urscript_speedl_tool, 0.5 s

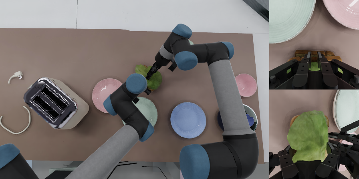R 100 810 209, -37 82 -43, -54 -57 -63, 68. L 45 822 145, 12 98 14, -76 0 65, 14. Camera 875, 1 99 15, 100 -1 0

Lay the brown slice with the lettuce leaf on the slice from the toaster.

speedl(in_tool([-0.001, -0.020, -0.028, 0.00, 0.00, 0.00]), a=5) # right
rq_move(51) # right
speedl(in_tool([0.029, 0.000, -0.017, 0.00, 0.00, 0.00]), a=5) # left
rq_move(212) # left
